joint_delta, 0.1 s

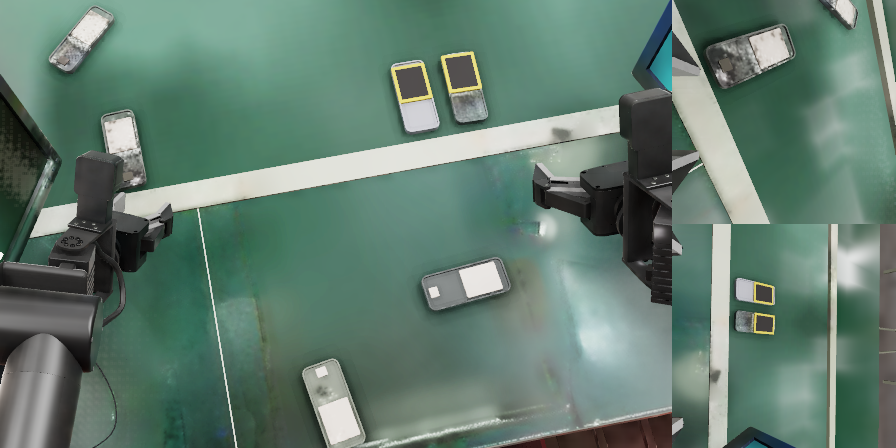R joints -7 -58 16 -125 -91 41 -51, 477 -276 260, 75 2 -66, 3 -100 0, 106. L joints -27 27 -29 -69 25 37 -13, 598 238 62, 64 -30 -70, -42 -91 1, 56. Camera 134 69 1131, 34 -7 -94, -19 -98 0

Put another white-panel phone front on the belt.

R500500500500500500500501 L489548452470489493419517
